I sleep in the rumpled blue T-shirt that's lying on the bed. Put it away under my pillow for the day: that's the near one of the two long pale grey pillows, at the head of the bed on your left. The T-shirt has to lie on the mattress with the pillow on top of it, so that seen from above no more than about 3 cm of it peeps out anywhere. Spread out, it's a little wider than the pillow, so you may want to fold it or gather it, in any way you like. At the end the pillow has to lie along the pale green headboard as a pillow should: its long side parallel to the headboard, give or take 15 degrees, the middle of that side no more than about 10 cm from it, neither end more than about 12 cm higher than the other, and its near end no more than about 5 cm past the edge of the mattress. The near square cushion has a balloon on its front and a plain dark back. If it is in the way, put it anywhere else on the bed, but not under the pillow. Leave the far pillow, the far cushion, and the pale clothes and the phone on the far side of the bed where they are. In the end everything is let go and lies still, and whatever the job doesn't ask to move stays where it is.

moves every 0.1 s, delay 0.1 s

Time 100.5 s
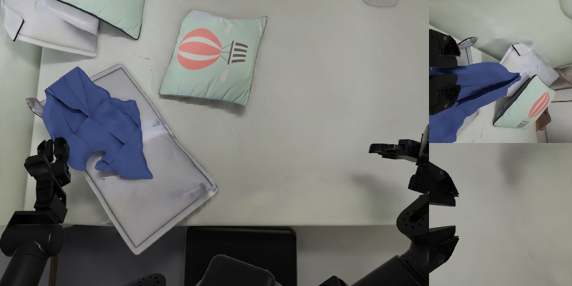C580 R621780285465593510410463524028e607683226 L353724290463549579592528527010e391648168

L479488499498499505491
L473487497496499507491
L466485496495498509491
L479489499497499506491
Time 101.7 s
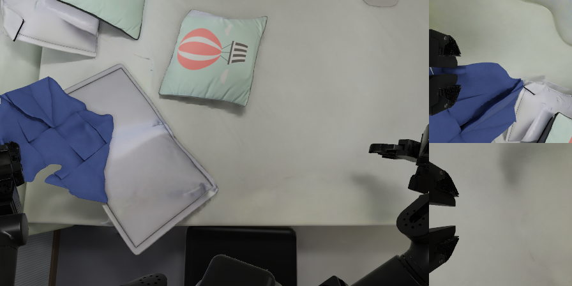C580 R621780285465593510410463524028e607683226 L319713285443550566579555526010e394645175

L478490498497498506491
L472489497495498507491
L467487496494498508491e496504511
L479491498497499506491e495505506
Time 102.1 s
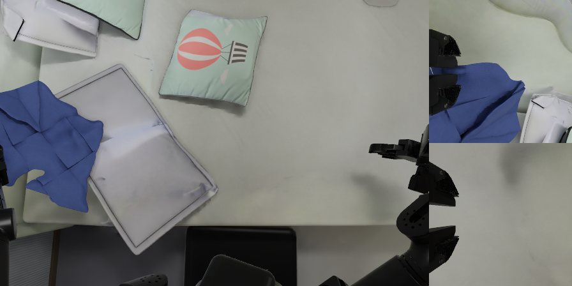C580 R621780285465593510410463524028e607683226 L308709283437549560573564525010e394645180

L479492499497499505491
L472489498496499507491
L466487496495498508491
L479493498496499505491
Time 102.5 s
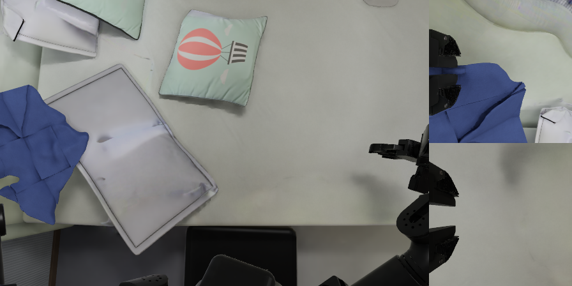C580 R621780285465593510410463524028e607683226 L296705282431546556566571523010e393646184

L478493497496498505491
L471491496495498507491
L466489496495498508491e491512513
L479493498497499505491e493509507
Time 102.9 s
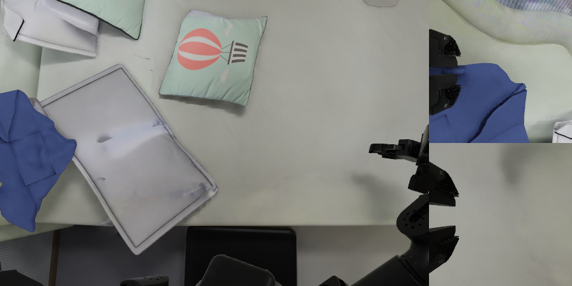C580 R621780285465593510410463524028e607683226 L285701280425543551559578520010e392649190

L480493499497499505491
L472489499495498507491
L467488497494498508491
L479493498496499505491
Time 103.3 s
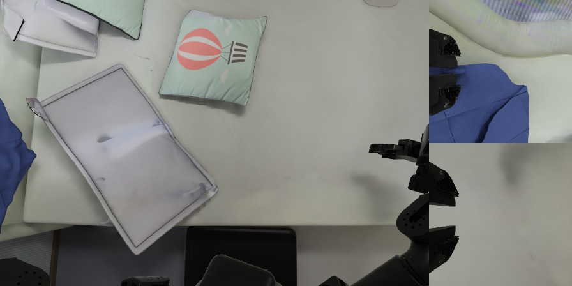C580 R621780285465593510410463524028e607683226 L274698278420539546551584516010e389653195

L483509502497499504491
L481521505496499504491
L483525505496500503491
L491526507e489520507
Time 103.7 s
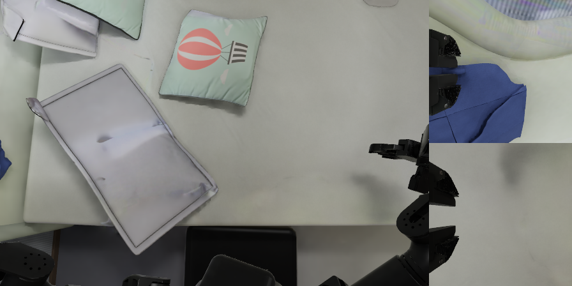C580 R621780285465593510410463524028e607683226 L265702278417537542546588513010e386660201

L497530510499501500491
L500534510
L500523507
L501518507500500499491
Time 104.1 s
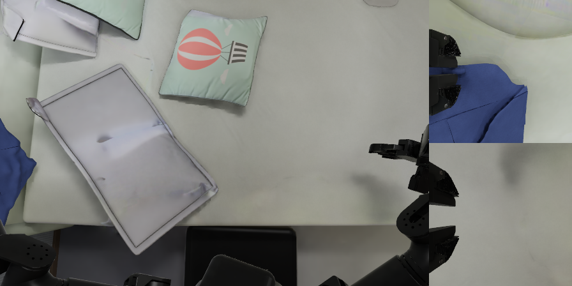C580 R621780285465593510410463524028e607683226 L263715280417538541546588511010e382667204

L501515507
L501516506
L500514505499501500491
L501510505
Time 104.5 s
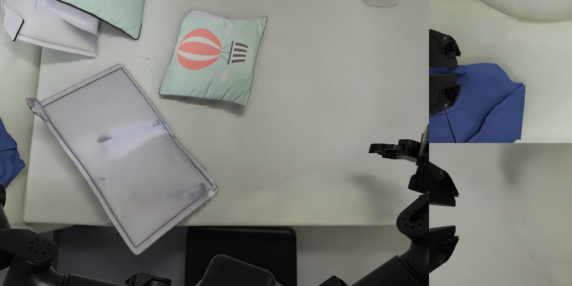C580 R621780285465593510410463524028e607683226 L263721281417539541547588510010e381671206

L501507505
L501506505
L501506504
L501505504
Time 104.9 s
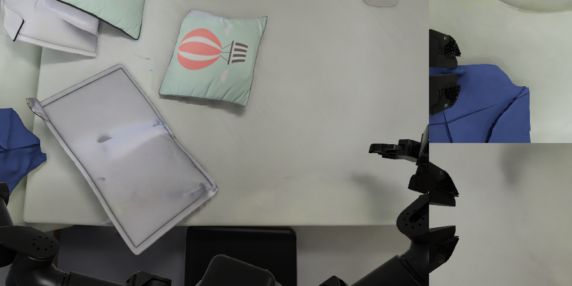C580 R621780285465593510410463524028e607683226 L263725282418540541547588509010e381673207

L501505504
L501503504
L501501504
L500499503
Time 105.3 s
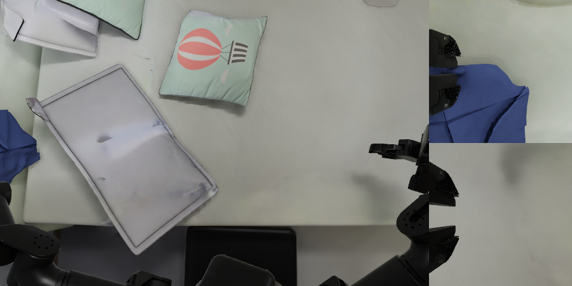C580 R621780285465593510410463524028e607683226 L263727282418540541547588509010e381674208

L501498503
L501498503
L501499503
L501499503
L501499502
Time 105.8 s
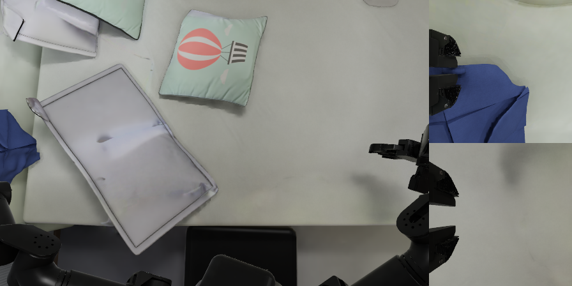C580 R621780285465593510410463524028e607683226 L263727283418539541547588510010e381674208

hold
hold
hold
L508512502500500497491
L515525503499499495491
